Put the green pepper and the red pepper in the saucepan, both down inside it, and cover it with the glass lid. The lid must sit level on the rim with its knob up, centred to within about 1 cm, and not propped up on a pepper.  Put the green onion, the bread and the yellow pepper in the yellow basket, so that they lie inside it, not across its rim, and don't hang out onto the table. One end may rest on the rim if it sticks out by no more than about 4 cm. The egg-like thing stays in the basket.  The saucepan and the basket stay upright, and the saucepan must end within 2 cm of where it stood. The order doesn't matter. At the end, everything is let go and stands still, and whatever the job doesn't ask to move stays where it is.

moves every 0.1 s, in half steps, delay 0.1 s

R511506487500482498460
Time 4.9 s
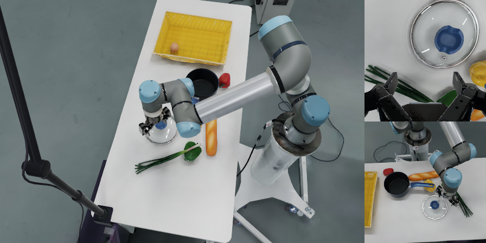C562 R470786392500600500421500439087

R523510474499464496460
R542520451498432492460
R558526433497404488490
R571530418495382487465
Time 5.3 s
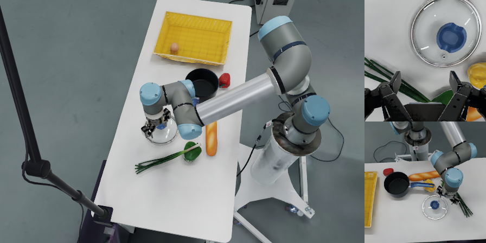C562 R473789389503600500434501425064

R581534407494368485480
R585534405494362485495
R586534402494360485500
R577530415497376486500
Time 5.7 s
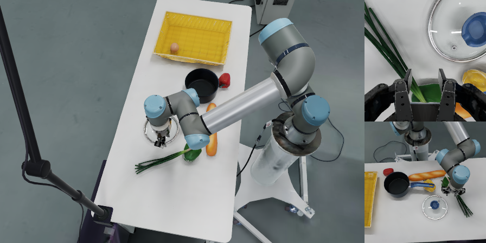C562 R482793378509600501483502402043

R567526425497392488500
R548518448498424490500
R529510467499452494500
R516504482499474496500
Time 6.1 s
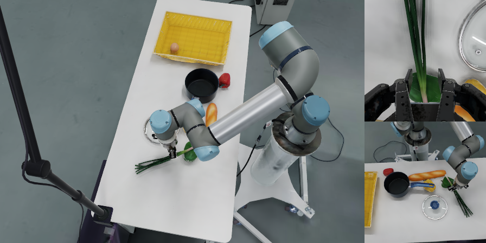C562 R489796370513599504521501402044

R508500490500486498500
R505500495500494500500
hold
hold
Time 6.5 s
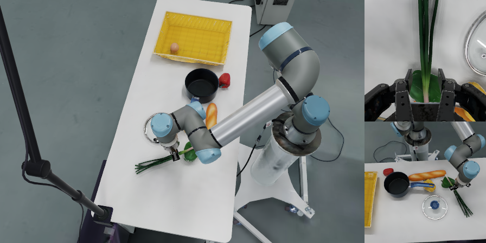C562 R491797368514599505530500404044

hold
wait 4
R501518504
R502536508500498500500
R504548509
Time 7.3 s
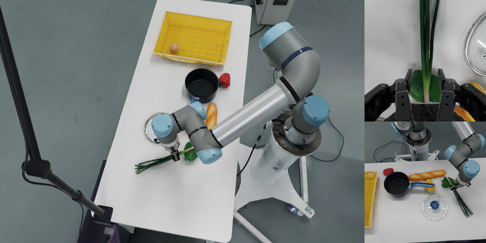C562 R491797368513599505530501404044

R506556509
R508556506
R507554504
R505542505
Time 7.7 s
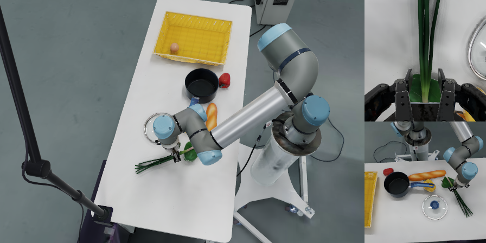C562 R491803369513599505530501405044

R505530503
R503520503500500498460
R503514503500500498460
R502510501500500498460
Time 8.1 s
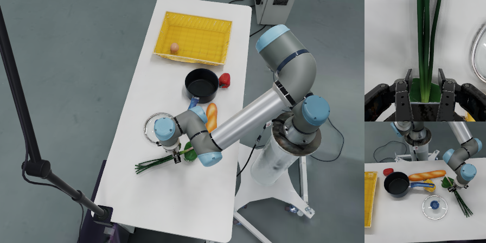C562 R492806369513599505530501405044

R502508501
R502506501500500500464
R500504502500500500480
R500504500500500500483
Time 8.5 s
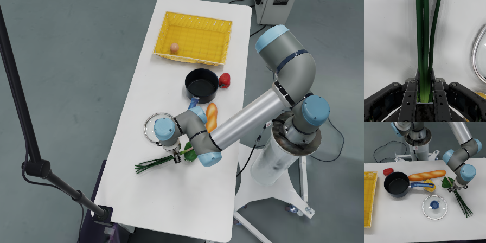C562 R492806369513599504530500405016

R500502500500500500484
R500502500500500500484
hold
R502470501
R502440501
R507402531501508504490
R508366560500514510490
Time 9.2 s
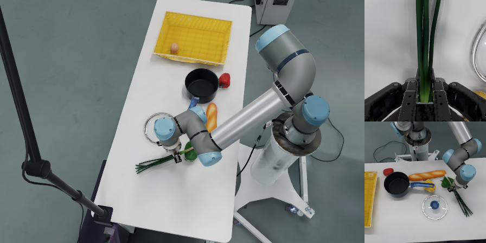C562 R492804370513599504530500405016

R517368611499520513490
R527382652499522515490
R537410686499520515490
R542434708499518513490
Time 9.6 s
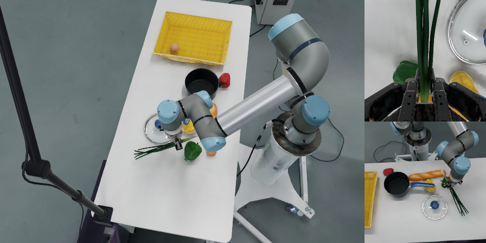C562 R494789384509600503522501403016

R543456720501516512490
R543470724500514510490
R544482728500514510490
R546490727500514510490
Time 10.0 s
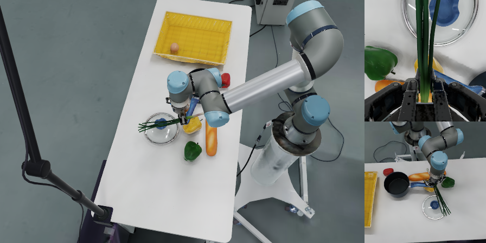C562 R499785410505600503516502401016

R547494729500514510490
R547498729500516510490
R547500729500516510490
R545500730500516510490
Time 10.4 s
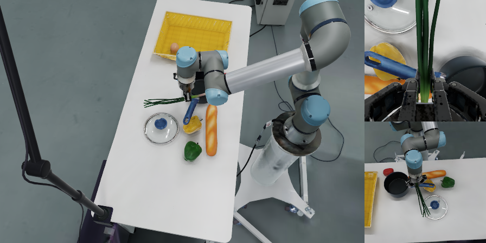C562 R505785438501600502510502400016

R545500732500516510490
R545502732498516511490
R545502730498516511490
R545502730499516513490
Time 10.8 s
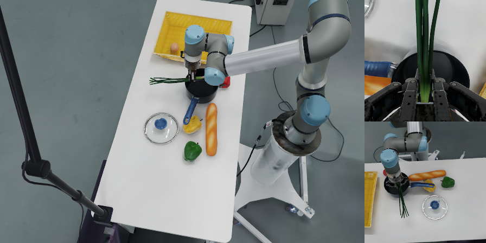C562 R510785466497600502503502400016

R545504730500514510490
R545506732500514510490
R545512732500514510490
R545518730500514510490
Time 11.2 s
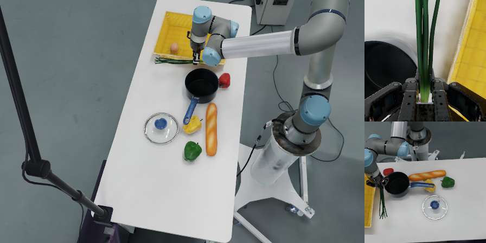C562 R516787493493600502497501400016

R544532728500514510490
R542542726500516510490
R540568710501518512490
R537592695501522514490
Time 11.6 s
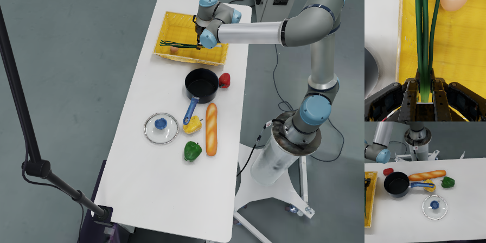C562 R521791520489599502490501400016

R527606646501520514490
R519612602501518512490
R510596561500512508490
R505576532501508506490
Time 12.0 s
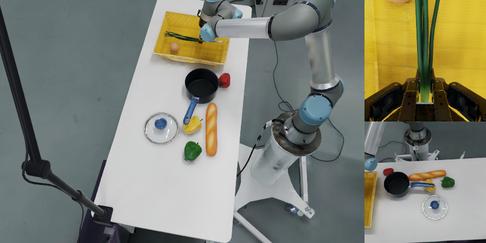C562 R524804537484599503482500402016

R502550516
R501532506
R500518502500502500523
R499508502500500500523
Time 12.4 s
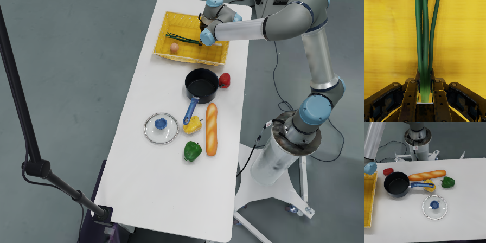C562 R524810539483598504481500402016

R498504500500500500523
R499500502500500500523
R499498502500500500521
R499496502500500500505
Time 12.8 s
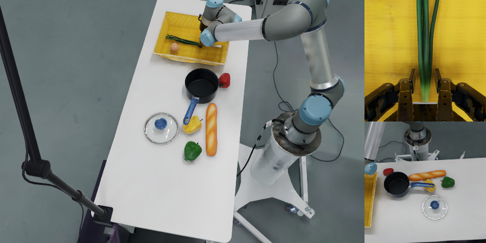C562 R525811539483599504481500402039

R499496502
hold
hold
hold
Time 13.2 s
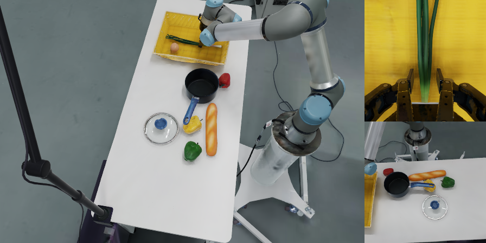C562 R524811539483599504481500402039

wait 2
R505472495502496500540
R511444493503492497540
R512408456506480492540
R512382419511468487540
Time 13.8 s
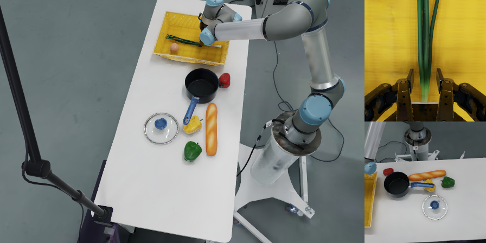C562 R525807539484599504483501402047

R505386370513462485540
R498398332513458485525
R492420305513460485510
R488440287511464487509
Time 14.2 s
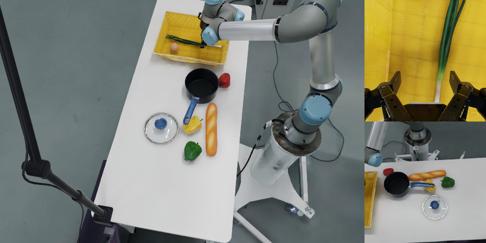C562 R525794523489599507499507400083

R486458278509468488500
R483470274510472490500
R482480270510472490500
R480488271510472490500
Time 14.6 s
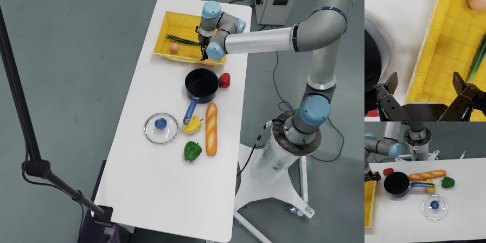C562 R523789496493599510512510401087

R480492269510470490500
R480496269510470490500
R480496269510470490500
R478496269509468488500
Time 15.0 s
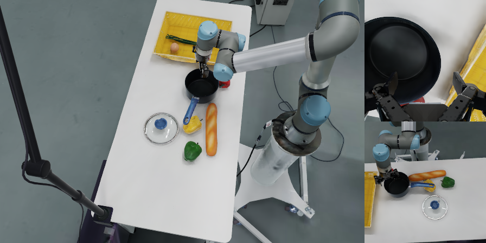C562 R520788468496599513525513404087

R478496269511468487500
R478496269511468487500
R478498269512470489500
R480498269510470490500
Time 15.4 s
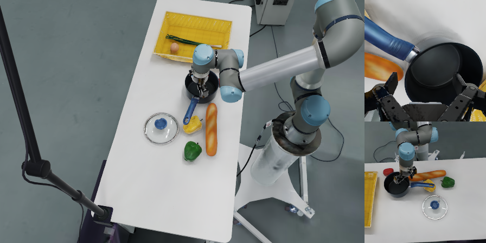C562 R516788440500599517538516409087

R480500269510472490500
R480500269508474490500
R476504270508474490500
R476510270508474490500
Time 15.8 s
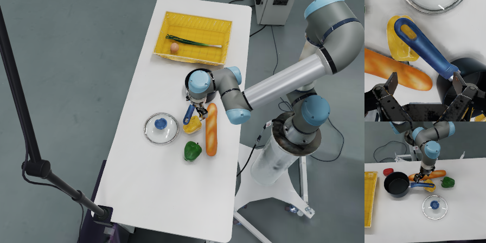C562 R514788416502598520548517414087

R477522273510470490500
R477532277511466487500
R483550319513460487500
R488566357515456484500
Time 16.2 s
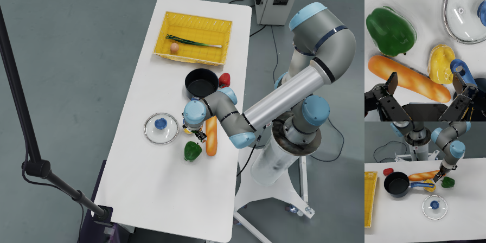C562 R510790386504597525561518423087

R493556407511466487500
R498542445508476490500
R500526471505486495500
R499514486503492497500
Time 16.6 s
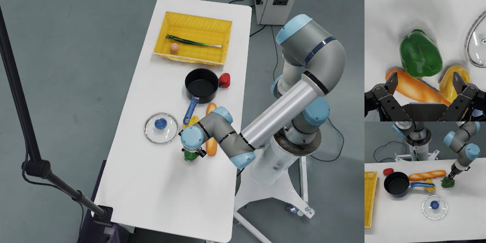C562 R510797375505595530572517432087

R501506494
R499502496
hold
hold
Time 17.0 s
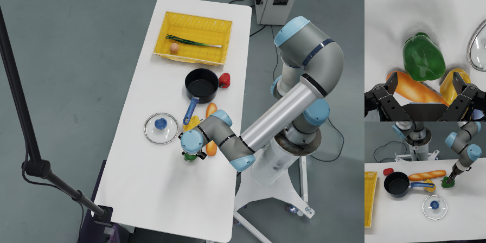C562 R510797374505595531573518434087

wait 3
R501518506
R505534511
R504546516
R506552519
R504550519
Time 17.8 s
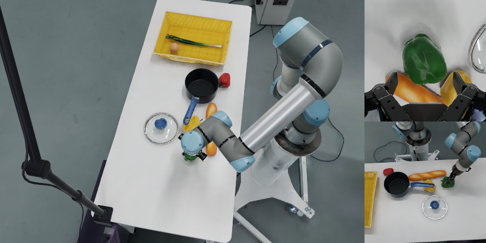C562 R510801375505595531573518434087

R504548518
R503536514
R502526510
R501514506500500500460
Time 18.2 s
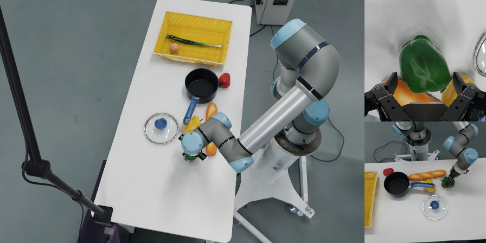C562 R510806377505595531573518434087

R501506504500500500460
R503502503500500500460
R502502501
R502502501500500500460
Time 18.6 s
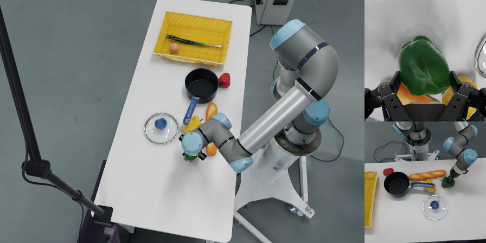C562 R510807377504595531573518434075

R504496501500500500460
R504498501500500500460
R502498501500500500460
hold
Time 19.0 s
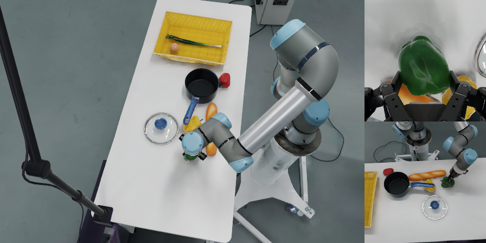C562 R510806377505595531573518434075

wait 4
R502468501500500498490
R503438503499500494490
R506390527499500486490
R509354549497500480490
R520346594498500474490
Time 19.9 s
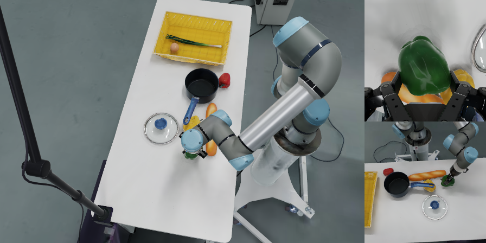C562 R511798379508595531574515434075

R527352635497498470490
R536382672497498470490
R540410700498498472490
R544442716498500474490
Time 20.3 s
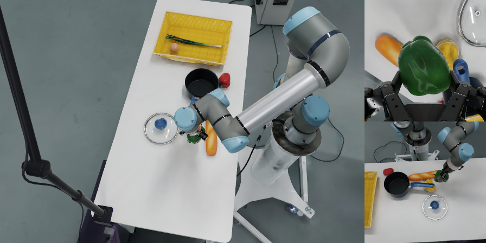C562 R514781396519593530575506434075

R546466725499500478490
R545486730497500480490
R546498734498500482490
R548510735498500482490
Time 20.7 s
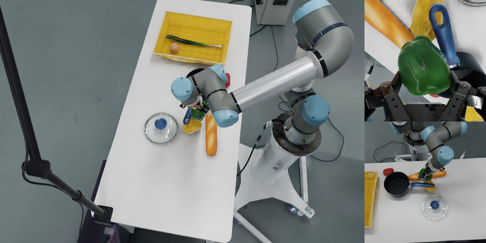C562 R519777423528591529576498434075

R550518735498500482490
R549528723499500478490
R548538709498500474490
R540558657499500476490
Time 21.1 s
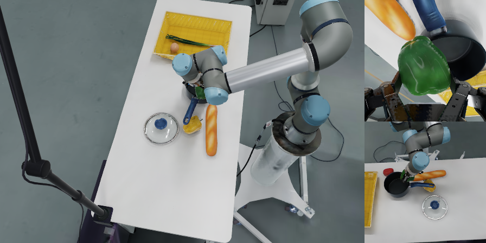C562 R525779451535589529575492435075

R533574609499500480490
R525590564499500486490
R520600534500500492490
R518604516
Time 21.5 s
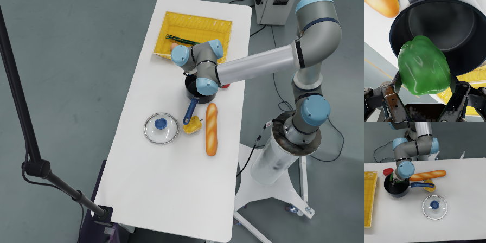C562 R529788463542586529574486435075

R516606507
R513590503
R510576500
R508554500
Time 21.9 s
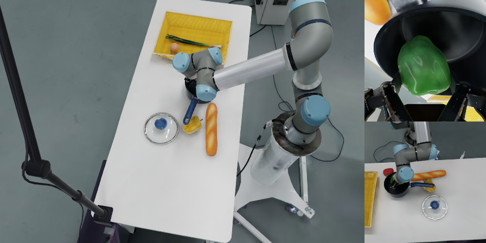C562 R530799464543586529574485435075

R506536501
R504524501500500498514
R502514501500500498513
R502510501500500498513
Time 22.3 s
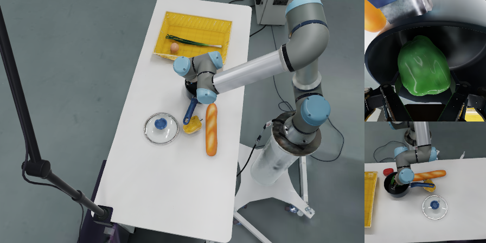C562 R531803464543586529574485435075

R502508500500500500513
R502506500500500500513
R500504500
hold
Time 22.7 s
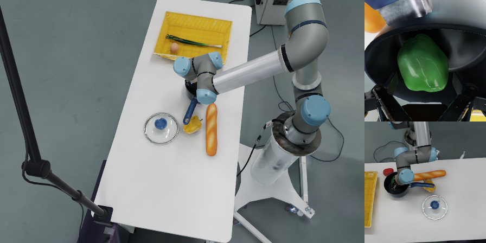C562 R531804464543586529574485435087

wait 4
R488478493
R478456487
R461422464495488505500
R447392440492476510500
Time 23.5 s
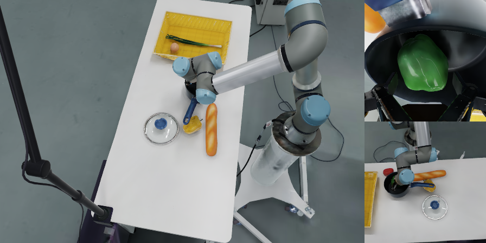C562 R530803463543585529574484435087

R452390400489462515489
R461396365486454518489
R480424334486452518489
R500450313486452518490
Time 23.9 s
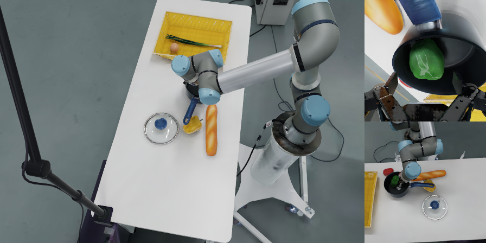C562 R524789451533589531584486448082

R516476301488456517494
R529496296489460515500
R537516296489462515500
R542528297489464515500
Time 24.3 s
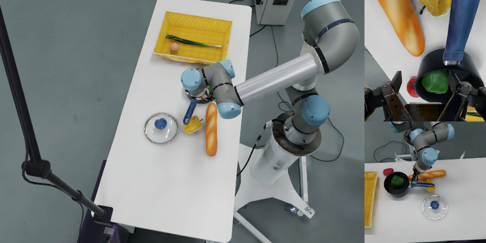C562 R525787430523592531592490463076

R544548307489462515500
R542562318488458517500
R536576360488456517500
R528586399486456518500
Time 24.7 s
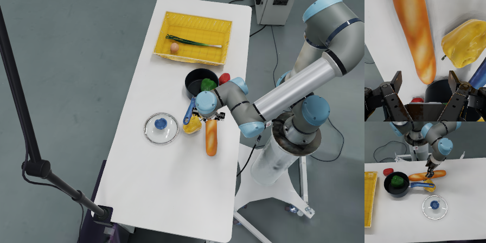C562 R530793404510595529598495481076

R519568438489466513500
R513546466492476508500
R506526482495486505500
R504512491499492502500
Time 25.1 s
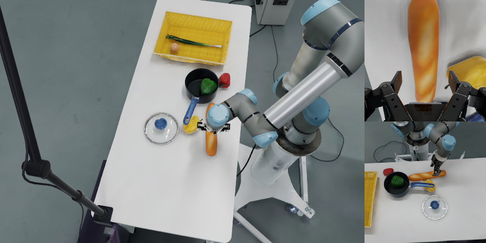C562 R533801397502597526600499494076

R501504496
hold
hold
hold
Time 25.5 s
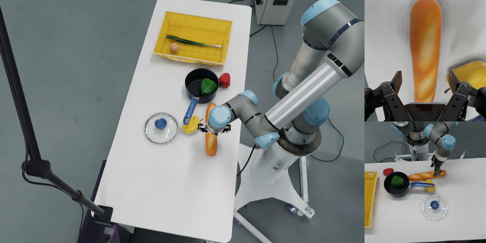C562 R533802396501597526600500496076

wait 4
R499518504
R500538510
R499548513
R502556516
R501554514
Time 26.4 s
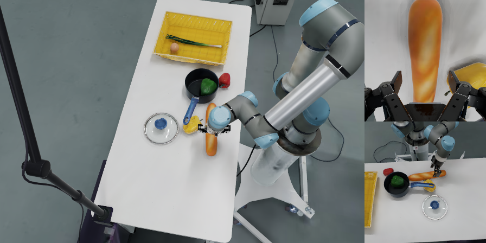C562 R533805397501597526600500496076

R501550514
R501546512
R501544512
R502534510
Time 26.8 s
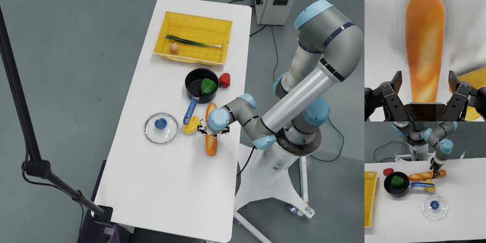C562 R533811399501597526600500496076

R502526508
R501516506500502500460
R501508504500502500460
R500506502500502500460
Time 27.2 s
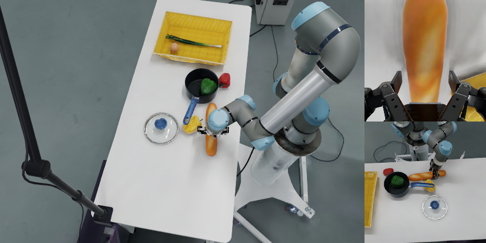C562 R533813399501597526600500496076

R502504501
R502504501500500500460
R502502501500500500460
R502502501500500500460
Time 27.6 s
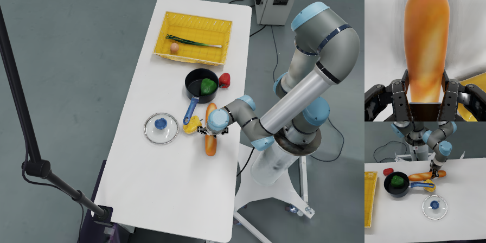C562 R533814400501597526600501496052

R500500500500500500460
R500500500500500500460
hold
R499472496
R498444492
R499412486
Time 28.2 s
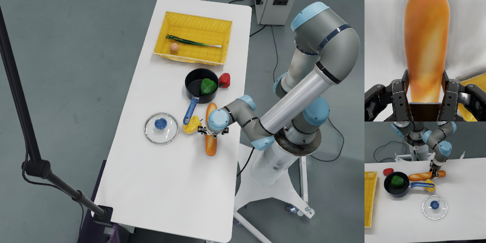C562 R533813400501597526600500495052

R496388481
R496372481500496500490
R496360481500492500490
R494372528500468500490
